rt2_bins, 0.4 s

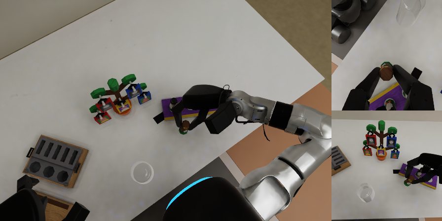R 236 -121 95, -25 40 -88, 83 56 2, 22, tips -4 83 145, 2 122 143, -47 55 75. L 299 323 116, 37 7 -93, 92 -16 36, 40, tips 12 77 135, 14 134 133, 55 59 66. Camera 116 21 765, 28 -17 -95, -54 -84 -1

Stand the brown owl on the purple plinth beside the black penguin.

0 145 54 123 98 121 94 216 128 128 128 128 128 128 128 128 128 128 128 128 128 128 128 132 128 128 128 128 128 128 128 128 128
